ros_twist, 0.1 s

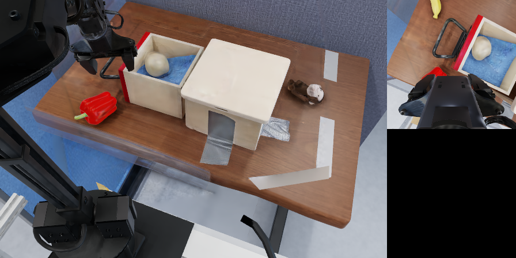R 242 130 120, 27 10 -96, 49 -87 5, 55. Camera -81 -176 520, 53 25 -81, 43 -90 0

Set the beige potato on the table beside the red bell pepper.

twist: {linear: {x: 0.068, y: -0.039, z: 0.021}, angular: {x: -0.18, y: -0.03, z: 0.67}}
gripper: {position: 0.056}
